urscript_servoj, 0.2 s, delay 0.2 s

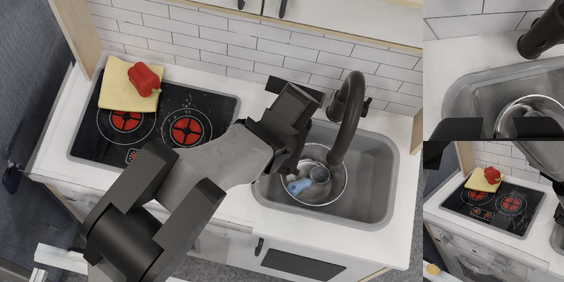R joints -26 120 71 -10 1 -17, 396 -215 44, 46 -26 -85, -21 -96 17, 4. Camera 52 -166 937, 37 9 -93, 24 -97 0
servoj([-0.4595, 2.0862, 1.2402, -0.1670, 0.0223, -0.2958])
rq_move(243)

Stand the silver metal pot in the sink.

servoj([-0.4652, 2.1209, 1.2631, -0.1334, 0.0173, -0.3192])
rq_move(255)
